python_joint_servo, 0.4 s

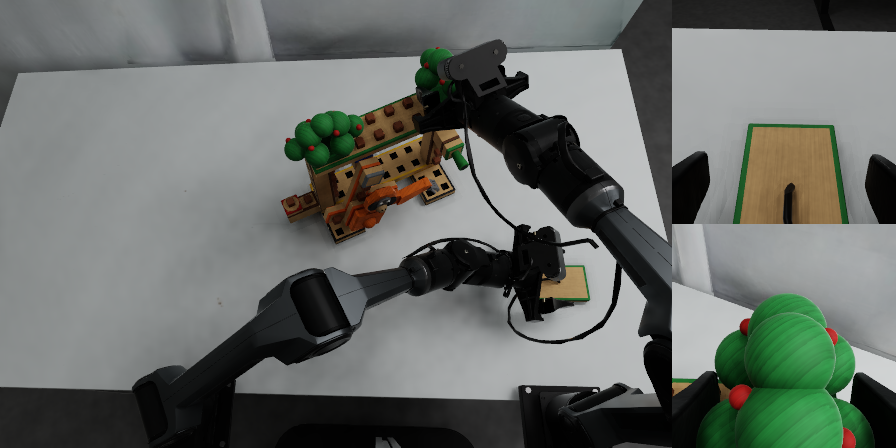R joints 23 92 -71 1 13 -4, 449 -110 282, 79 36 -50, 42 -91 1, 73. L joints -63 148 -108 -96 22 112, 225 -320 41, 0 -87 -50, -100 0 0, 86. Camera -2 -2 869, 37 8 -93, 2 -100 -8
right.servo_j([0.393, 1.605, -1.235, 0.012, 0.233, -0.070])
right.gripper.move(0.073)
left.servo_j([-1.098, 2.580, -1.882, -1.676, 0.378, 1.961])
left.gripper.move(0.086)

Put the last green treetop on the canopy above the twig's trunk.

right.servo_j([0.394, 1.615, -1.223, 0.021, 0.219, -0.073])
right.gripper.move(0.032)
left.gripper.move(0.085)
